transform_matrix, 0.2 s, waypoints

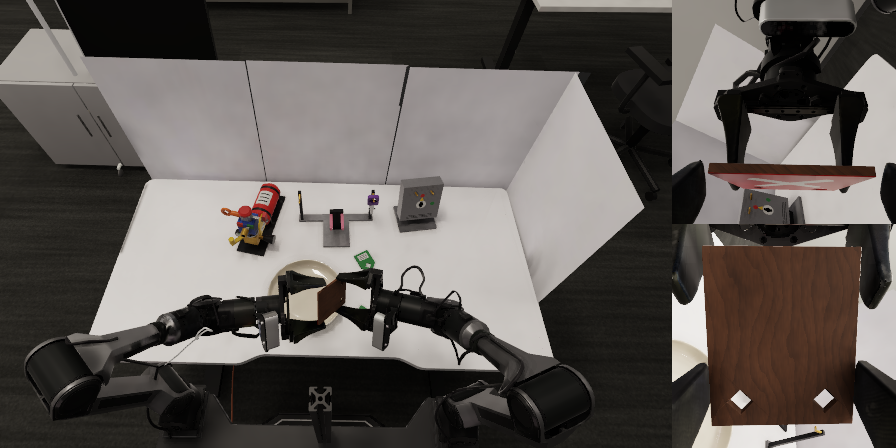R 188 -42 249, 25 95 -17, 52 1 85, 78. L 155 5 267, 21 -97 -10, -53 -2 -85, 96. Camera -153 -35 1028, 55 2 -83, 5 -100 1
right matrix: -0.815 0.521 0.253 0.188 0.305 0.014 0.952 -0.042 0.493 0.853 -0.170 0.249; gripper: 0.078
left matrix: -0.825 -0.526 0.205 0.155 -0.229 -0.020 -0.973 0.005 0.516 -0.850 -0.104 0.267; gripper: 0.096

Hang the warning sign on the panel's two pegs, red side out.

right matrix: -0.816 0.521 0.252 0.188 0.304 0.015 0.953 -0.042 0.492 0.853 -0.171 0.249; gripper: 0.071
left matrix: -0.833 -0.511 0.211 0.157 -0.231 -0.025 -0.973 0.005 0.503 -0.859 -0.097 0.265; gripper: 0.095
